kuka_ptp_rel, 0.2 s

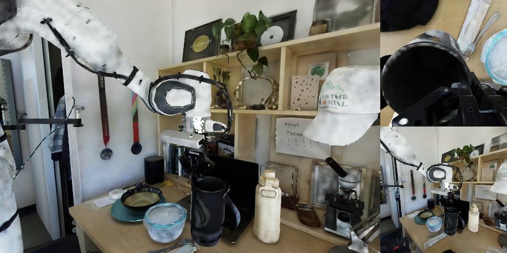R joints 0 -7 -18 -131 -2 125 -29, 475 -149 263, 1 2 -100, -19 98 2, 8. Camera 95 -565 515, 65 75 -12, 76 -65 0

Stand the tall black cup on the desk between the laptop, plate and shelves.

PTP_REL {A1 -0.13, A2 0.03, A3 0.14, A4 0.20, A5 -0.06, A6 -0.24, A7 0.07}
GRIP(0.3)
